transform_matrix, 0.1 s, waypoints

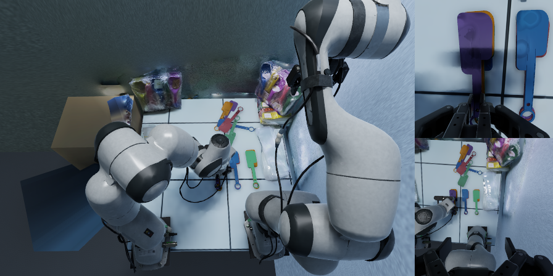R 271 -321 614, 0 0 -100, 0 -100 0, 90. L 234 -61 36, -4 1 -100, -3 -100 -1, 15. Camera -171 4 1183, 48 -2 -88, -7 -100 -1
right matrix: 1.000 0.003 -0.003 0.271 0.003 -1.000 0.004 -0.321 -0.003 -0.004 -1.000 0.614; gripper: 0.090
left matrix: 0.999 -0.028 -0.041 0.234 -0.028 -1.000 0.009 -0.061 -0.041 -0.008 -0.999 0.036; gripper: 0.015

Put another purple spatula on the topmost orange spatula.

right matrix: 1.000 0.005 -0.001 0.271 0.005 -1.000 -0.002 -0.321 -0.001 0.002 -1.000 0.614
left matrix: 1.000 -0.015 -0.022 0.235 -0.015 -1.000 0.007 -0.066 -0.022 -0.007 -1.000 0.028; gripper: 0.000
